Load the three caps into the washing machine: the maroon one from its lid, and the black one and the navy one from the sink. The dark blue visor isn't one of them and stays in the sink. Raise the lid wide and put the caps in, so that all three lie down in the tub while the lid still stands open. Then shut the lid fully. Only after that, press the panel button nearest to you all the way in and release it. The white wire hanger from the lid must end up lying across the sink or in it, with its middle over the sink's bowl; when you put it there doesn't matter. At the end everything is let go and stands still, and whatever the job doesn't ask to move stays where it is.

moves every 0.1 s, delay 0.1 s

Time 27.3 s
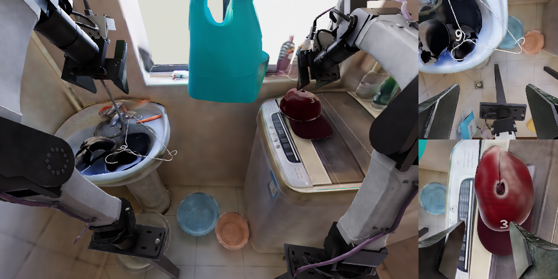C546 R584581387498577564600496508060 L430562356503583556600502492087

R509505502498500503500
R505504502498499503500
R503503501498499503500
R503503501498499503500
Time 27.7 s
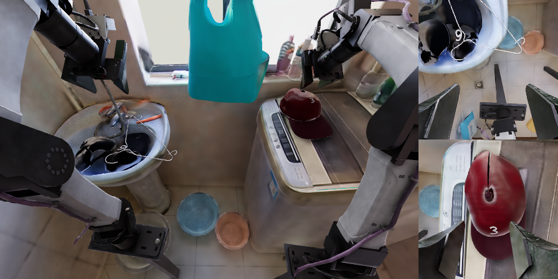C546 R588582389499576565600496506060 L430562356503583556600502492087

R504504500498499503500
R504505499498499503500
R502504498498499503500
R499503497498498503500
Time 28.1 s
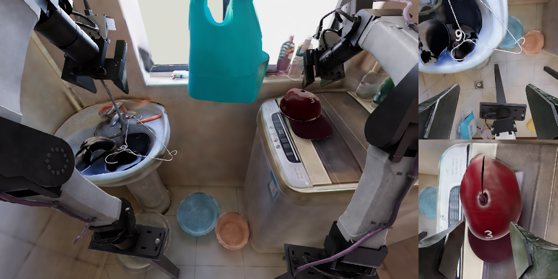C546 R591583391500576565600496505060 L430562356503583556600502492087

R497502497498498503500
R497502496498498503500
R497503495498498502500
R497504495497498502500
